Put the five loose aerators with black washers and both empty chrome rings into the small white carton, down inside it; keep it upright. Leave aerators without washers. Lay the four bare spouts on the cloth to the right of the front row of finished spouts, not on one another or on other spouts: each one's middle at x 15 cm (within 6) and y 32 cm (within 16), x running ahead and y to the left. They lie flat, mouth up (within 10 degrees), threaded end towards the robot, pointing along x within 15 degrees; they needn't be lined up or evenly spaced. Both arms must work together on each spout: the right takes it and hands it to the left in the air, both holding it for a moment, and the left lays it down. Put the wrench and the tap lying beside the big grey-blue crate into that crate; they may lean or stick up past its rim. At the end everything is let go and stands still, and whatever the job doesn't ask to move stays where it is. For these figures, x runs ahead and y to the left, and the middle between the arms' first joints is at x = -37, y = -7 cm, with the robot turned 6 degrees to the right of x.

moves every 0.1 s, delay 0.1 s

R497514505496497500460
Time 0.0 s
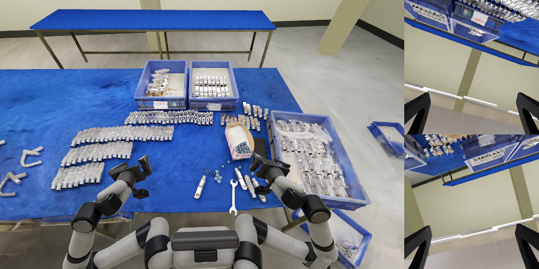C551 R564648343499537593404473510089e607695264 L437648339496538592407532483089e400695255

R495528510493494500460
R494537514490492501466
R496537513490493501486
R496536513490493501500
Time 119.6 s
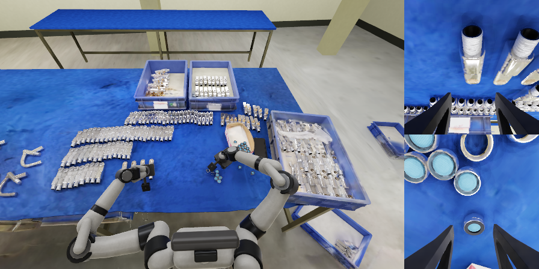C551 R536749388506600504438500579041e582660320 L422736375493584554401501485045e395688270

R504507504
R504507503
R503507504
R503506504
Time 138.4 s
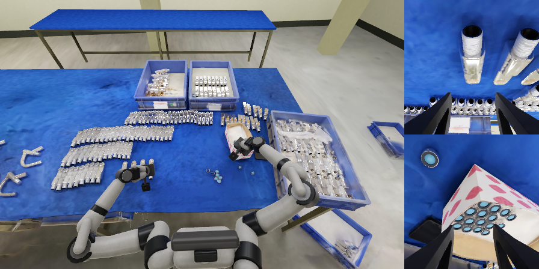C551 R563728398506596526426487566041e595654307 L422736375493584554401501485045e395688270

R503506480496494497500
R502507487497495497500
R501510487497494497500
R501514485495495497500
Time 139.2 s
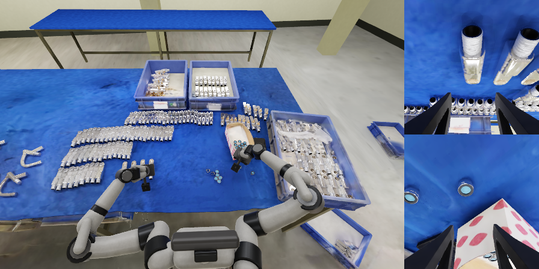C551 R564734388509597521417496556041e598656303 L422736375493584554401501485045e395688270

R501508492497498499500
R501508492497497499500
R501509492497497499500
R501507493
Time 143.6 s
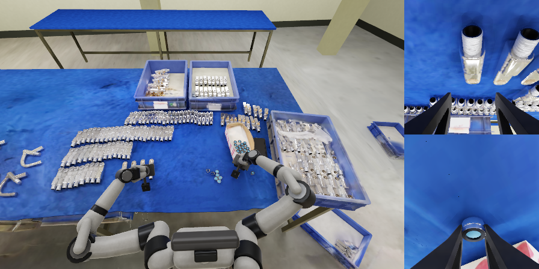C551 R566753388510598517415499553023e596660309 L422736375493584554401501485045e395688270

R498484498
R497469495
R495449495503501505490
R496440496506503509490
R501444510508507511490
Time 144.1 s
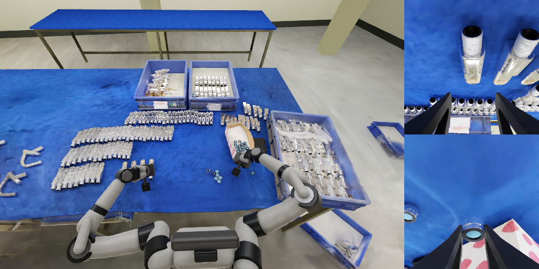C551 R565740386507598519416495554023e598657305 L422736375493584554401501485045e395688270

R505450525510510511490
R511472533508511507490e499503503
R512490536507510504490e493504513
R512502535505510502490
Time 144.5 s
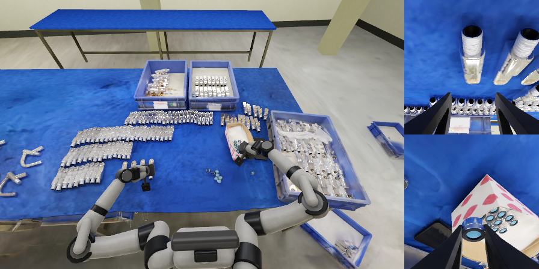C551 R568723399498595532426477563023e600656301 L422736375493584554401501485045e395688270

R507507522502507501490
R506502524503506501490
R507499532505507502490
R511500537506510501490
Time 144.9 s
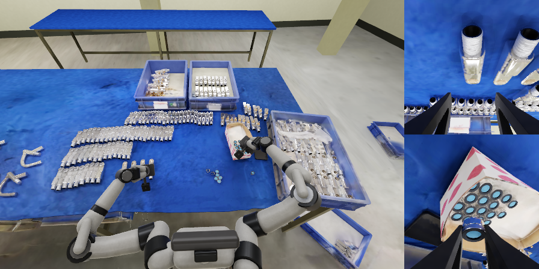C551 R572724410500593537434473570023e595657308 L422736375493584554401501485045e395688270

R505503524503507501490
R504506524503506501490
R507506531504507502490
R509508533505508502490
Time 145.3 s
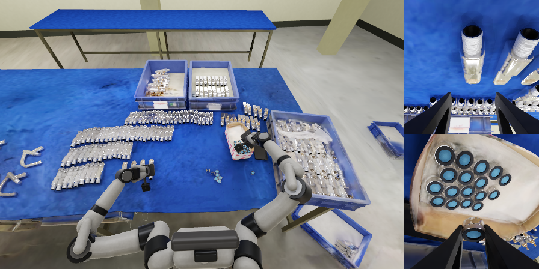C551 R575725419503591541441469575023e590658314 L422736375493584554401501485045e395688270

R503508523503506501490
R499515512501503501490
R497518507
R498519504501501501490
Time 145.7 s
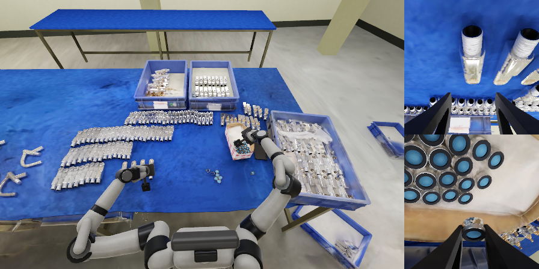C551 R578730428505590544447465577023e585663320 L422736375493584554401501485045e395688270

R498517503
R499512503
R499510503
R500509502e494500505
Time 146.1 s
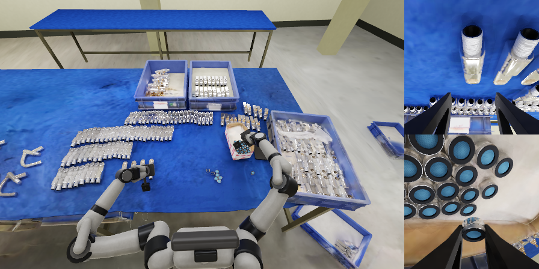C551 R578735429506589545448464578023e584666322 L422736375493584554401501485045e395688270

R499508502500501501490e494500505
R499508501
R497505503
R498505503
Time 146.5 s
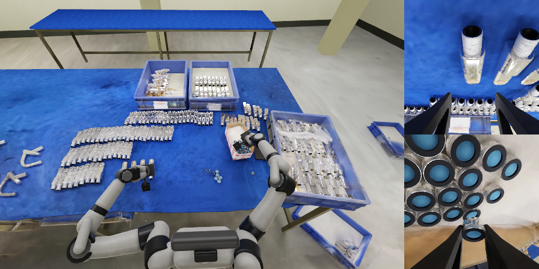C551 R578737429506589545449464578023e582666323 L422736375493584554401501485045e395688270

R497505501
R497502500
R497500500
R497500500
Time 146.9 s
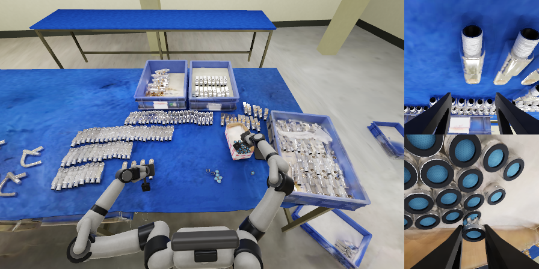C551 R578738430506589544449465578023e582667323 L422736375493584554401501485045e395688270

R497500501
R497500501
R498500500
hold
hold
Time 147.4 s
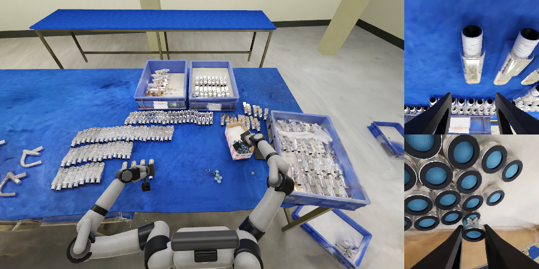C551 R578738430506589545449464578023e582667323 L422736375493584554401501485045e395688270

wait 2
R499500500501500500521
R500500500501500500521
R500500500500500500519
R503499501
R503499501
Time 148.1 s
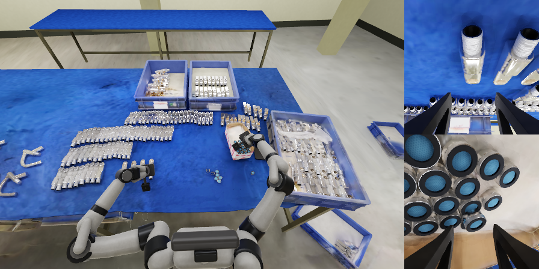C551 R577738430505589545449463578041e582667323 L422736375493584554401501485045e395688270

hold
hold
R500486498
R501471497
R503461481496499499500
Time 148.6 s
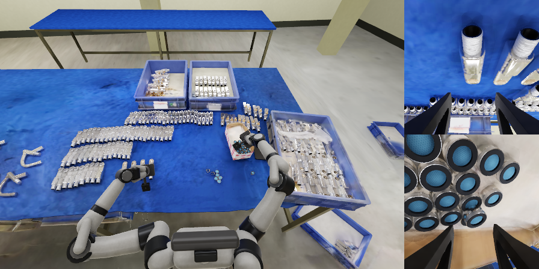C551 R577737429505590544449464578041e583665322 L422736375493584554401501485045e395688270

R503461465493498499500
R504476458492497500500
R509490460493498499500
R507499461492498499500
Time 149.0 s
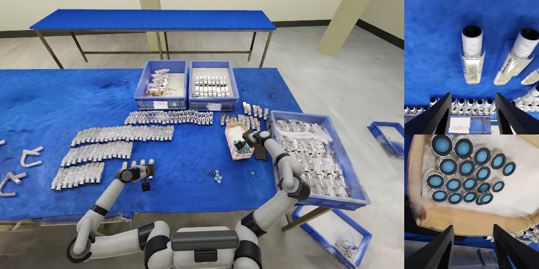C551 R579725415505593536446472579041e590656312 L422736375493584554401501485045e395688270

R504500474495499500500
R505496476496499500500e514501482
R505497468494498499500
R505500462492498499500
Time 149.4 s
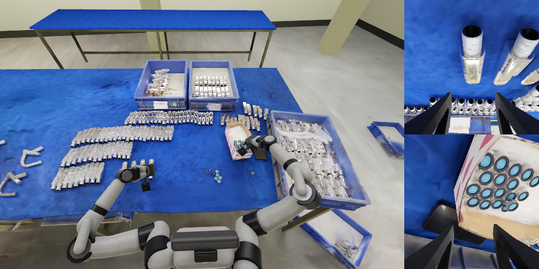C551 R580725402505596527444480580041e596654305 L422736375493584554401501485045e395688270

R504499475495498499500
R502502477495498500500
R504510470493498499500
R504515465492497500500
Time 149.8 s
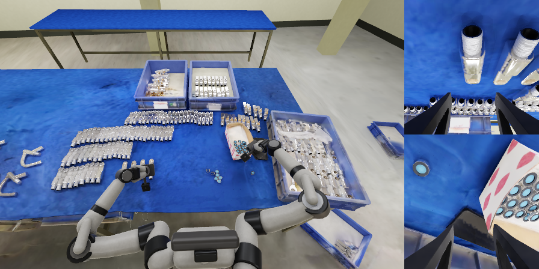C551 R582727391506598519442488581041e602656298 L422736375493584554401501485045e395688270

R502509476494498500500e512515485
R501506484496498500500e508513490
R500509487497498499500
R500513485496498499500
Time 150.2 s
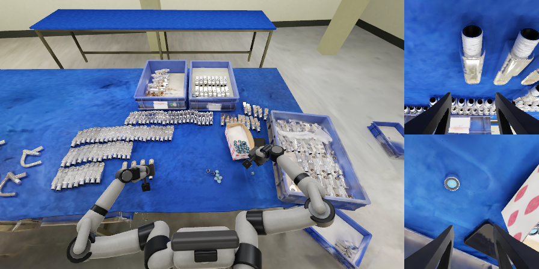C551 R583732383505599512440494580041e606660293 L422736375493584554401501485045e395688270

R501511487496499500500
R501507491
R501506492498499499500
R500505493
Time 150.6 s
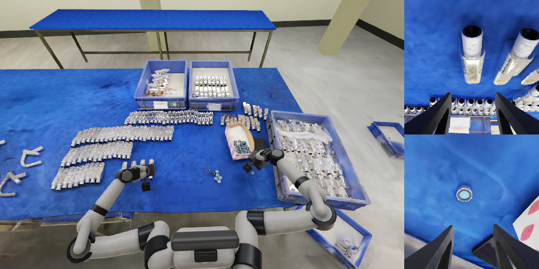C551 R584735379505599509440496580041e607663292 L422736375493584554401501485045e395688270

R501505494498499499500
R501505493
R501506493497499500500
R500505494
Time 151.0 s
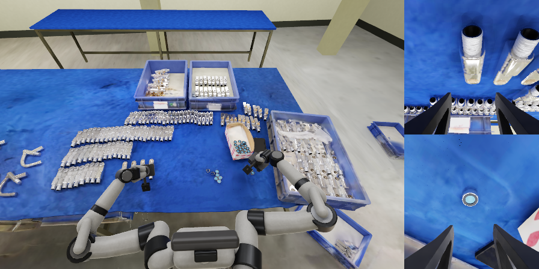C551 R584737377506600507439498579041e608664291 L422736375493584554401501485045e395688270

R500502497e501503499
R501501498
R500501498
hold
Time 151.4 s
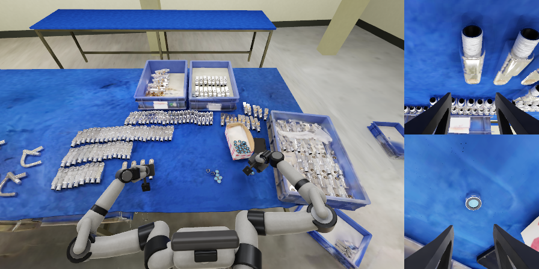C551 R584738376506600506439499579041e608665291 L422736375493584554401501485045e395688270

hold
hold
R500512501
R501522502
R502525501
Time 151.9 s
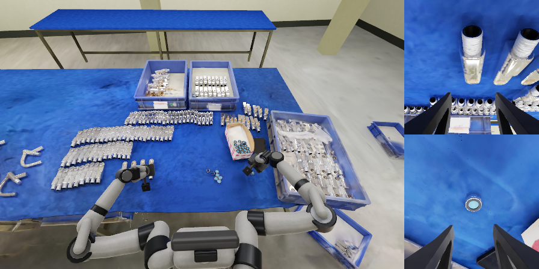C551 R584741377506600505438499579041e608665291 L422736375493584554401501485045e395688270

R502520501
R501514503
R501512503
R501511503
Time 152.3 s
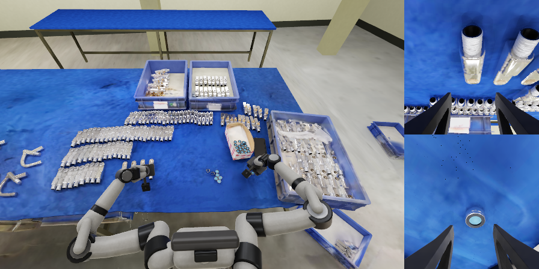C551 R584748376505600504438500578041e607666294 L422736375493584554401501485045e395688270

R501509504
R501507504
R502506503
R502506503
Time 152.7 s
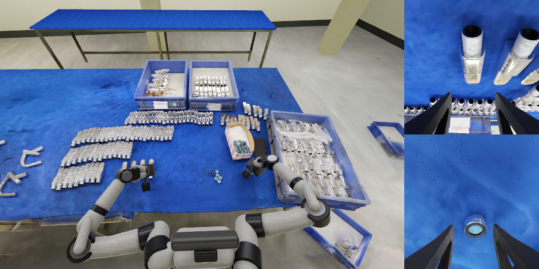C551 R584752377505600504438500578041e606666296 L422736375493584554401501485045e395688270

R501507503
R501504503
R501502503
R501499504
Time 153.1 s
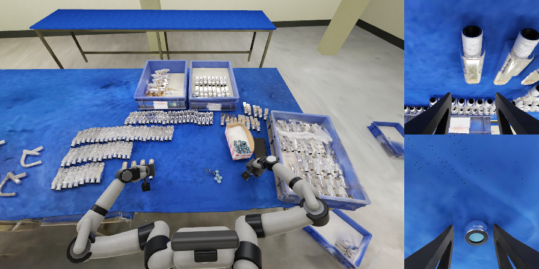C551 R585753377505600504438500578041e606667296 L422736375493584554401501485045e395688270

R501499504
R501499503
R500499503
hold
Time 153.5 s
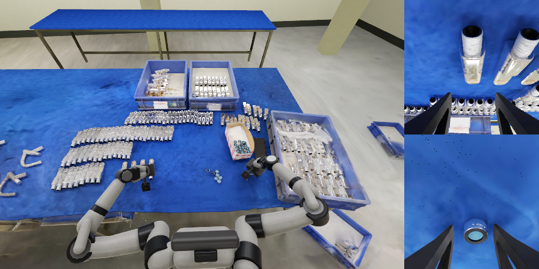C551 R585753377506600505438500579041e605666296 L422736375493584554401501485045e395688270

hold
hold
hold
R500500500500500499460
